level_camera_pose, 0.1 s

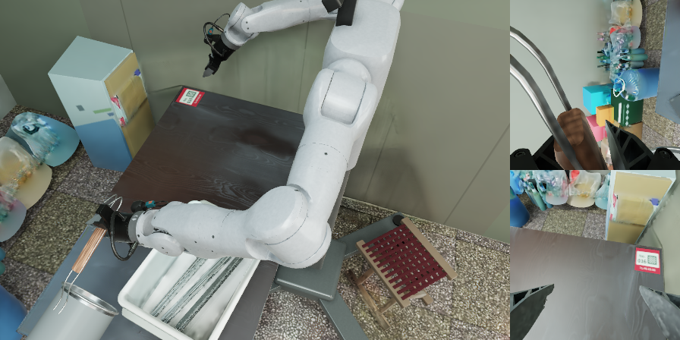R -172 969 1208, -57 81 10, 19 1 98, 82. L -394 880 501, -89 38 25, 35 92 -15, 23. Camera 1327, 0 79 61, 100 0 0
R457742552443581510519501598082 L401720375411538525535592485023

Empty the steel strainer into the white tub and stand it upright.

L386709377410536524539592508000
